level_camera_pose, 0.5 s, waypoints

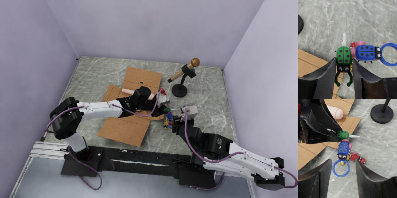R 149 698 321, -25 34 91, 97 2 26, 40. L 108 758 401, 91 38 15, 16 -1 -99, 26. Camera 924, 2 85 53, 100 -2 0
R537675330475534591597502526040 L527689350591538515516499401026

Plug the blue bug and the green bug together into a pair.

R537659333489538592599498512039 L518694349590540486486499401000
